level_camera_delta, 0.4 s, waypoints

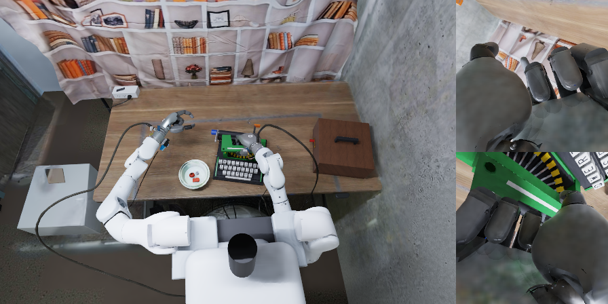R 34 1186 653, -24 97 9, -5 8 -100, 30, tips -48 -145 233, -47 -185 234, -14 -138 140, 5 -143 133, 20 -150 124. L -193 1125 775, 87 47 14, -21 11 97, 40, tips -68 143 222, -68 192 222, -32 150 130, -9 154 129, 2 168 111. Camera 1332, -1 88 47, 100 1 0

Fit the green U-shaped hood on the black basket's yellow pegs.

R508510502493510503487t500500500i500500500 L496507509511496506503t500500500i500500500m500500500l500500500
